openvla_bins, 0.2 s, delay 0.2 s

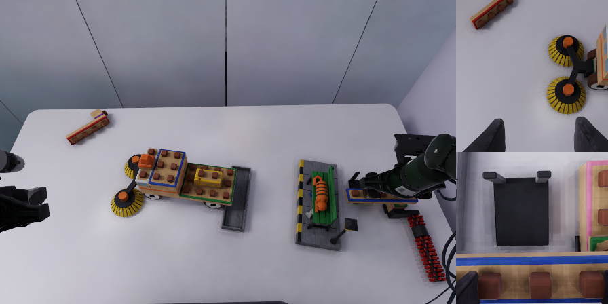R 362 93 662, 2 39 92, 100 2 -3, 77. L -331 68 467, 4 -18 98, 100 2 -3, 46. Camera 704, 0 -55 -83

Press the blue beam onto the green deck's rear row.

128 128 128 128 128 128 94 128 128 128 128 128 128 117
